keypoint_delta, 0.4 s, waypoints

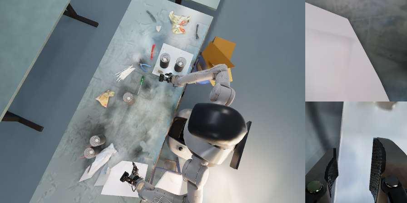R 126 1405 471, -40 82 41, 20 -36 91, 29. L -212 1275 -360, -64 65 42, 55 0 84, 120. Camera 1424, -1 99 16, 100 1 0

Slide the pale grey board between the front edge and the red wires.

R508500522505498513505498503 L500500500503500504498500496
